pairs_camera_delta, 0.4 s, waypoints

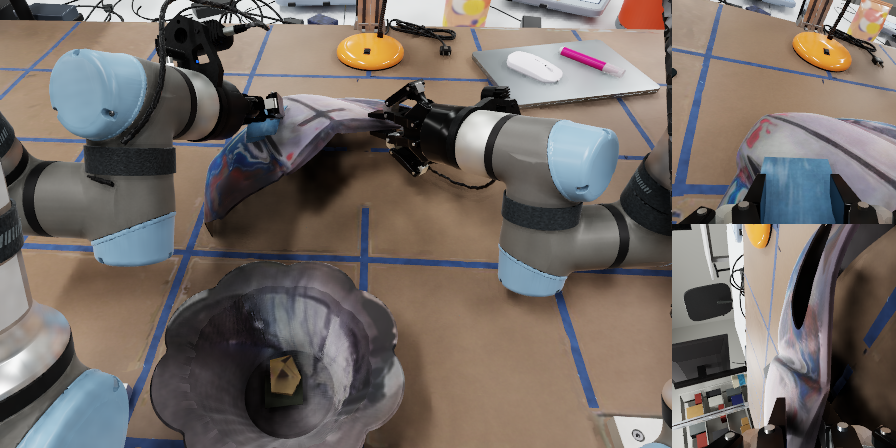R 63 -151 677, -61 -28 74, 14 88 45, 22. L -108 -164 677, 32 -18 93, 94 -7 -34, 44. Camera 481, -1 -68 -73

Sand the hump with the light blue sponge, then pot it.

R: position x=+1 y=+3 z=+2 rotation rx=-0.5 ry=+0.1 rz=-0.1 grip=-21 | L: position x=-5 y=+4 z=+0 rotation rx=-0.3 ry=+0.0 rz=+0.0 grip=-40
